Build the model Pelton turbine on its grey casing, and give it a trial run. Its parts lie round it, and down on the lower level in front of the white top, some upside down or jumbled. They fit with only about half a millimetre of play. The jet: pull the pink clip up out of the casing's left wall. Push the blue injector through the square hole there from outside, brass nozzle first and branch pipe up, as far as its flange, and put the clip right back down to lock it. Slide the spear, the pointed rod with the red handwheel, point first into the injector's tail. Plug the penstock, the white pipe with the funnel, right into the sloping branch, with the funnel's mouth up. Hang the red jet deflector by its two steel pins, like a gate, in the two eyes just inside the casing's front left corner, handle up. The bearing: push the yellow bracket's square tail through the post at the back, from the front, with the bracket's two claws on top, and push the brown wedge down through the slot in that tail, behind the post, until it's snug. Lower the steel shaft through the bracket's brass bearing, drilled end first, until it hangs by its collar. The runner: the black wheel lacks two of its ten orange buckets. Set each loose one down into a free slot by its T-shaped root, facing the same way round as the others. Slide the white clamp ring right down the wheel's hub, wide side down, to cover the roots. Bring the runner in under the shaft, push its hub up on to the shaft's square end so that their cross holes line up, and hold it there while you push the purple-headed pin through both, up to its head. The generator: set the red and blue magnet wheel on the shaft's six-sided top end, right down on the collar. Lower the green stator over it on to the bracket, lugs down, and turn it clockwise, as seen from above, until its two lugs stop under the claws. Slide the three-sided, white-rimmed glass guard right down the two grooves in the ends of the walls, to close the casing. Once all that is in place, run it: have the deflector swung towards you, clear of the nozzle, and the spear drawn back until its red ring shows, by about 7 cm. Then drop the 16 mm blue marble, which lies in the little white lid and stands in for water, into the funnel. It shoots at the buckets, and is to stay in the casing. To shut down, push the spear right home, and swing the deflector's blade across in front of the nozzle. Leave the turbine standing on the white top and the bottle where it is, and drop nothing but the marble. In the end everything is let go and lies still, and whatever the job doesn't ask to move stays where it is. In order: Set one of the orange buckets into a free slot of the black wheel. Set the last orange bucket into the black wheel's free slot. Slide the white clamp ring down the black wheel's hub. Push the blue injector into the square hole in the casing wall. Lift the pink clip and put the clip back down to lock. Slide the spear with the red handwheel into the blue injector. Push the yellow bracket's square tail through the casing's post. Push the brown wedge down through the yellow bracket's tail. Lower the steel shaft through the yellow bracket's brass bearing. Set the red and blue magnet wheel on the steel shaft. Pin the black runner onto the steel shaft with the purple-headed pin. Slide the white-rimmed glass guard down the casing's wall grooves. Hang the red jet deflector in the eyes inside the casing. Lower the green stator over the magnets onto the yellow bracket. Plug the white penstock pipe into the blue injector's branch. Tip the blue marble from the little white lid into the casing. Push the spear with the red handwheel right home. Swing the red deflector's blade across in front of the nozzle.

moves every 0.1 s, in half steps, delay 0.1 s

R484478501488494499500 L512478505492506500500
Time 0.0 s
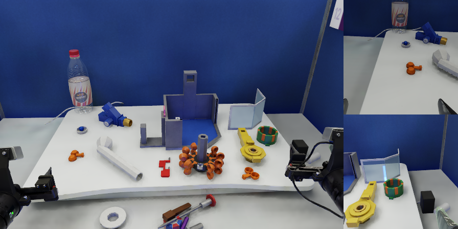C528 R577588372498500600599510502087 L423595362496514599600496504088

R468456500478486501500 L526456508484512499500
R458436500472484500500 L537428510480518501500
R454440499466482498500 L543422511476518501500
R454442499464482496500 L547422511472520502500
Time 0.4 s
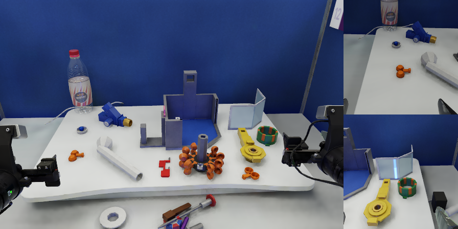C528 R568577372486517598599510513087 L430583364506526596600495495088

R456444497464484494500 L547424511470520504500
R456444497464484492500 L547424511468520506500
R456444497463484490500 L548424509468520506500
R456444495463484488500 L548424507465520508500
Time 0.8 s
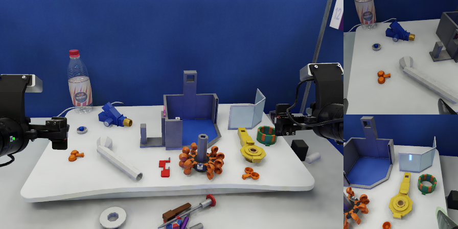C528 R560565372476536590597509522087 L438568367517542589599496484088

R456444493465484486500 L548424505465520510500
R456444491465486484500 L548424503467520512500
R458442492465486482500 L548426501467518514500
R460444492467486480500 L542434500469516514500
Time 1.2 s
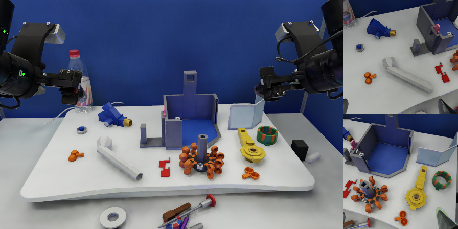C528 R549552372469557576594507533087 L448550370525560576596497471088

R463448490467488478500 L534442498471514512500
R483474489479494485500 L516472493481508509500
R505500488490500491500 L505498490490504503500
R510502493 L498504492
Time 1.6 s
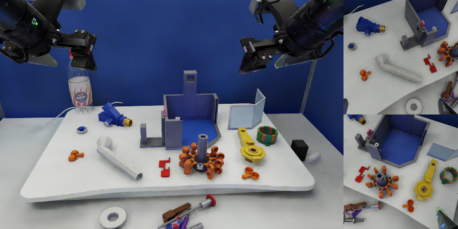C528 R542543372470572563592503540087 L454541371526572565593499464088

R506496498
R506498498
R506498498
R504498500
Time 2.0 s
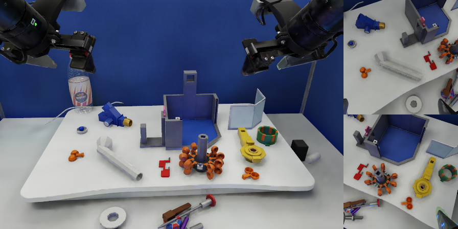C528 R543543371471572563592503539087 L454541370526572564593499464088

hold
hold
hold
hold
R500520502490512505460 L514510503504514506460
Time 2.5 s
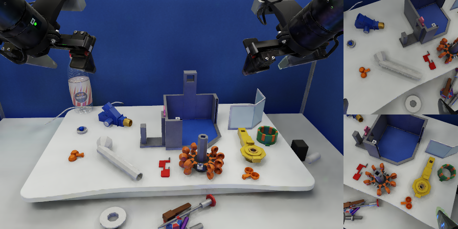C528 R543543371471572563592502539087 L454541370526572564593498463088

R500542504479522509460 L526518506509528511460
R500554506473530510460 L536522508513536513460
R502554506475532513472 L537516510517540511477
R502552506475534513484 L539516510519540511489
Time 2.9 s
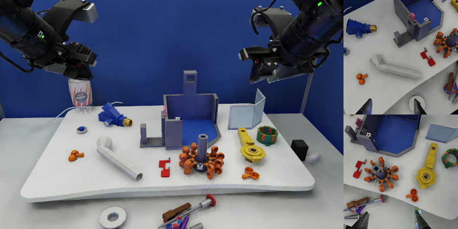C528 R543551372476578558596511525037 L459545371532572562586506449037

R500550508477534513495 L539516510519540511500
R500552508477534511500 L539514510519540511500
R500550506477536511500 L540514508521540511500
R500550508477536511500 L540516508521538511500
